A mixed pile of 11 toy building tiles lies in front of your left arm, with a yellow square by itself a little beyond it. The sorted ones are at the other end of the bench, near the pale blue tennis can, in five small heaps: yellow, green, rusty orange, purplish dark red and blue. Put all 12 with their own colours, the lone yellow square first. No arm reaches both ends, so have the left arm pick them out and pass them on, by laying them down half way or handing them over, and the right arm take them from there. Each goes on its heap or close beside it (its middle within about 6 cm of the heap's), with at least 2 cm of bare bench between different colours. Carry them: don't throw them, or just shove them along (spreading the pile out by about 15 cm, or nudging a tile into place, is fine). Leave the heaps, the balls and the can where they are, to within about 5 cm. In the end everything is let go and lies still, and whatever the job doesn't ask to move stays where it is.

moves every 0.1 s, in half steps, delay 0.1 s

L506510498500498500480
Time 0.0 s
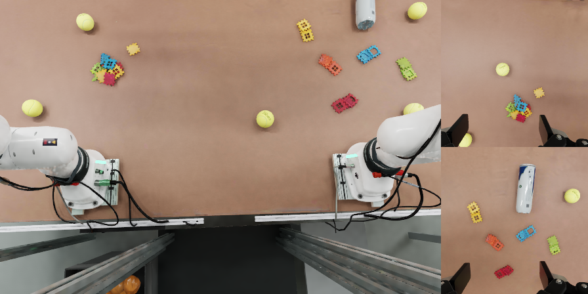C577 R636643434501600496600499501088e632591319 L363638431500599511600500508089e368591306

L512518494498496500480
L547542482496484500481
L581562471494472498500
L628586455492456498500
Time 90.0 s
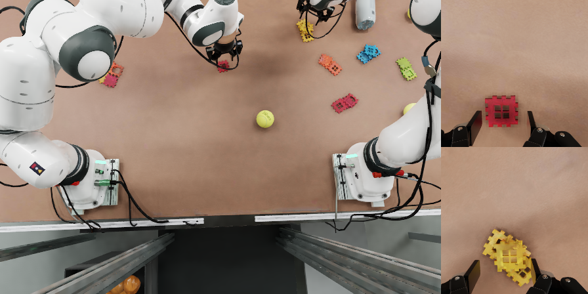C577 R586746442499600501589501455068e618610350 L498749399501600501598498522061e413623337

R392478434498484498500 L331442472498512506500
R371496423498478498500 L301470463496516508500
R361504419498474496500 L291486458498520508500
R359504421500468496500 L291490456498526508500
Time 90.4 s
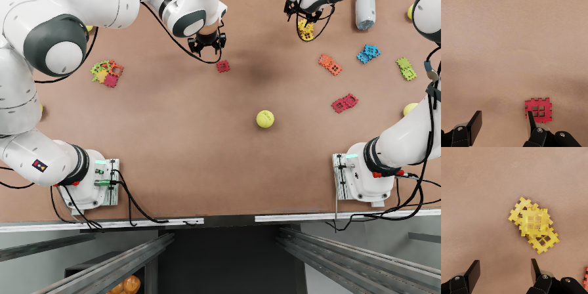C577 R568743431498600500594502467068e614607345 L475743400498600500599502515061e402612333

R363502425500466494500 L296490455500530506500
R364502429502464494500 L297486457502532508500
R366502433502462494500 L299484459502534508500
R364504437502462494500 L297484461504534510500
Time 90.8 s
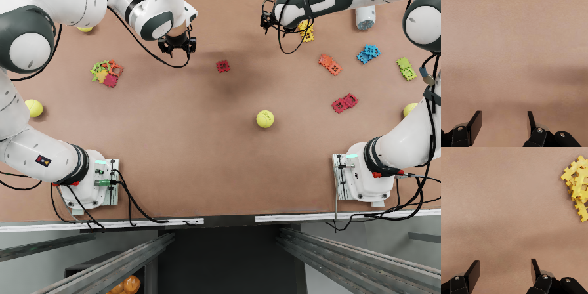C577 R545742418497600499599502485068e607607342 L448743397495600499600505501061e391603328

R360506443502460494500 L297484465504534510500
R356510447502460494500 L297486467506532510500
R352518451502462494500 L297486469506532510500
R352526455502466496500 L301492467506528510500
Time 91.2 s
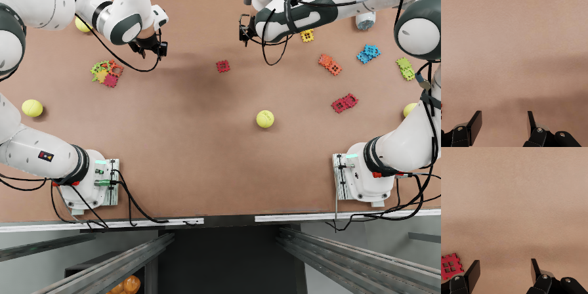C577 R527741407498600499600502503068e602608340 L424743395493600499599507488061e383598322

R351534457502470496500 L305498467506524508500
R369536469502476496500 L329502468504518506500
R389536478502482494500 L353504469504516506500
R422532497502490494500 L399500472504512504500
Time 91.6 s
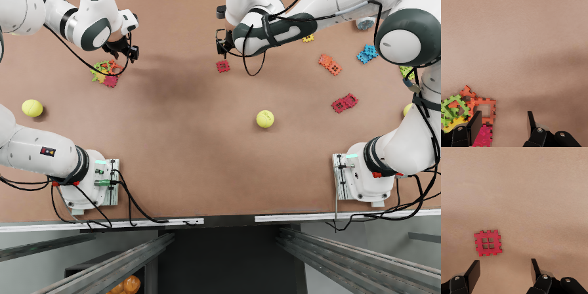C577 R505743395498600498598502520068e593614340 L394745394490600501597510478061e376595318

R450526510504496494500 L437496476504510504500
R473520519 L469490477504508504500
R487516524504502496500 L483488479504506504500
R493514522504504496500 L487486482504506504500
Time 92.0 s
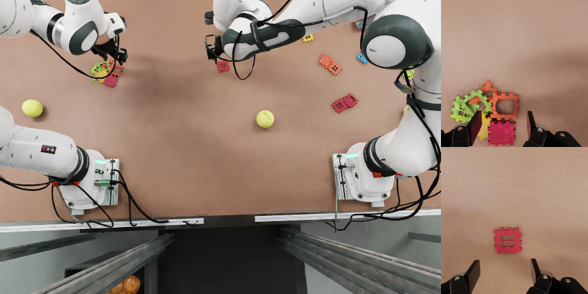C577 R499744394498600498597502523068e589617341 L388746393490599501596510476061e373594317

R493514520504504496500 L487486482504504504500
R493514520504504496500 L487488482504504504500
R493514520504504496500 L487488482502504504500
R493514518 L489488484
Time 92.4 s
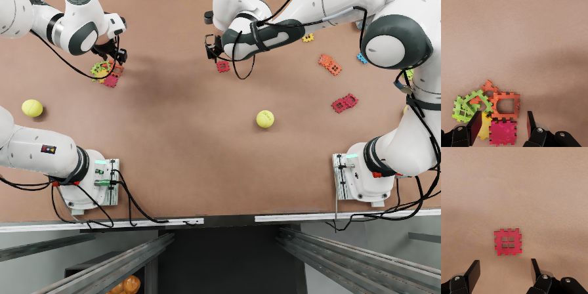C577 R499744395499600499597501523068e589618341 L388746392489599502596511474061e373594316

R496512512 L490490488
R496508506 L492494494
L496498498
hold
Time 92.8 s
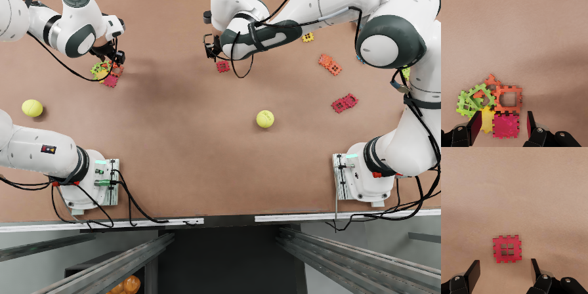C577 R498747396500600500598500521068e588620342 L386744390488599503596512473061e373593313

R500494496 L500504504
R500494496 L502504504
R502496496 L502504504
R502496496 L502504504
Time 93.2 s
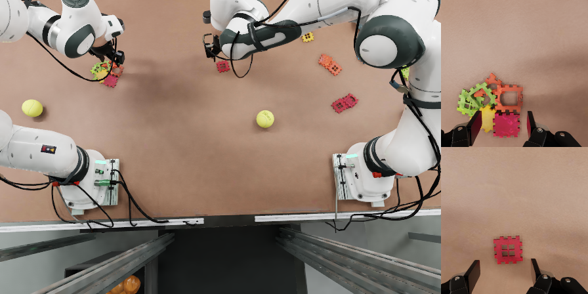C577 R498746397500600500598500521068e587620342 L386744390488599503596512474061e373593313

R504496496 L502504504
R504496498 L502504504
R504496498 L502504504
R504496498 L502504504
R504504500500498498500 L498504496
R504510502500496498500 L494504488
R502524502 L481510459500498502500
R500538502 L468514431502496504500
R500552502 L463530417502496504500
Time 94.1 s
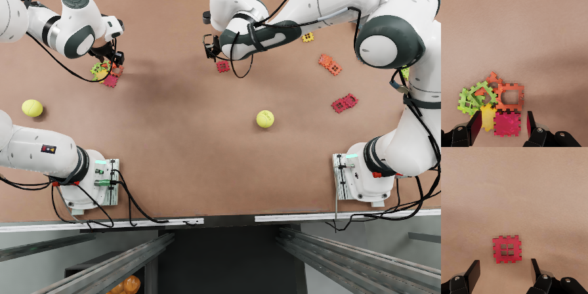C577 R499747396501600500598499522068e587621343 L384745388486599502596514475061e372593313

R498562504 L465538415504496502500
R494562506 L476544437
R490558510 L487548460
R488548512 L497546480
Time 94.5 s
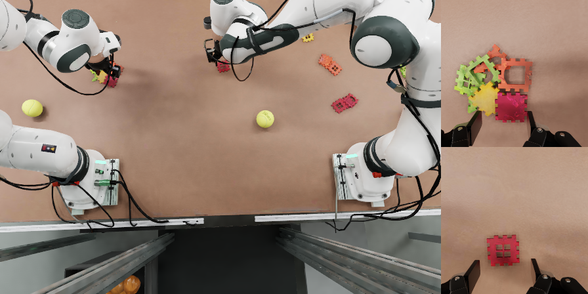C577 R500754395502600499597498523068e586623344 L380752378484599503596517476061e371593314

R487540514 L502546490
R486530513504498506500 L506538494
R485526515504500506500 L506528500
R485524515 L506520506
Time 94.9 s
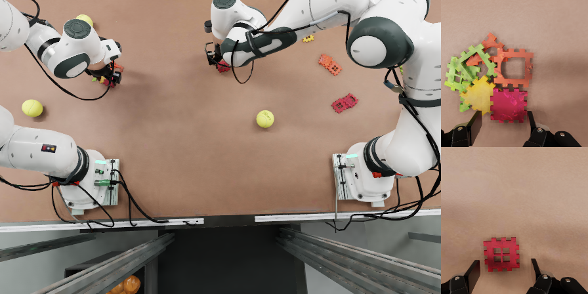C577 R500757395502600499597498523068e585625345 L379757376485599503596516477061e371595319

R487524514 L506514508
R487524514 L506510508
R487524514 L506510506
R487522514 L508508504
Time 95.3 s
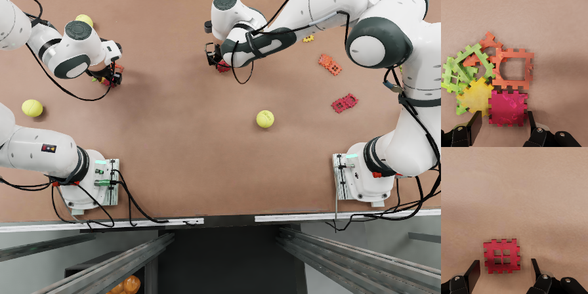C577 R500758395502600499597499523068e585625345 L379758376485599503596516477061e371596321

R487520514 L508506504
R487518514 L508506504
R487518514 L508504506
R490516512 L508504506
